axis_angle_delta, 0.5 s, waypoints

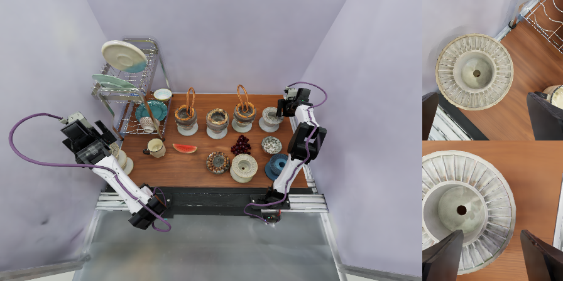R 499 -428 129, 66 7 -75, 10 -99 0, 57. L 170 478 321, 58 58 -58, 70 -71 0, 86. Camera -182 5 961, 50 0 -86, 1 -100 1

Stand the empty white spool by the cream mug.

right position: 0.6 -0.8 0.1; rotation: 0.02 -0.90 0.44 1.3; gripper: 5.8
left position: 0.0 0.0 0.0
